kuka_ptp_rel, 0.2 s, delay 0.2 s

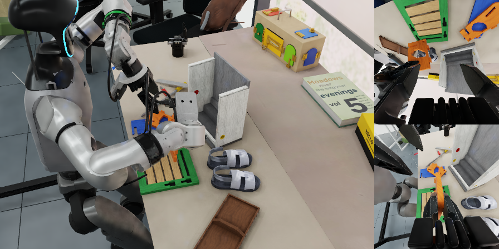R joints -63 -75 47 3 54 27 74, 271 -104 164, -6 82 -58, 99 -4 -16, 8. L joints -121 45 -83 -33 1 8 -73, 231 -24 194, 45 -17 -88, 15 98 -11, 79. Camera 159 -756 767, 16 73 -67, 98 -21 0

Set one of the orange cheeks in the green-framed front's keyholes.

R: PTP_REL {A1 1.05, A2 -2.51, A3 -0.38, A4 -1.21, A5 -4.29, A6 -7.37, A7 1.19}
R: GRIP(0.0)
L: PTP_REL {A1 3.09, A2 -0.02, A3 0.91, A4 1.58, A5 -3.54, A6 3.29, A7 2.43}
L: GRIP(79.8)
